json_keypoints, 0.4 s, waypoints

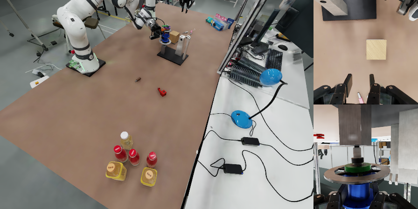R 435 -19 169, 86 -52 -1, 52 86 -1, 51. L 484 260 294, 2 2 -100, -99 13 -1, 35. Camera 834 -1081 767, -20 53 -83, 89 44 6
{"right": {"points": [332.2, 42.7, 171.1, 416.8, -49.5, 169.7, 453.2, 11.0, 169.1]}, "left": {"points": [482.6, 257.9, 414.0, 457.0, 263.4, 293.7, 511.8, 256.1, 294.4]}}

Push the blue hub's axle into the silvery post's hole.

{"right": {"points": [330.3, 41.3, 180.5, 414.7, -51.2, 179.8, 451.5, 9.9, 179.3]}, "left": {"points": [482.3, 258.0, 414.3, 457.1, 263.4, 293.9, 511.4, 256.2, 294.7]}}
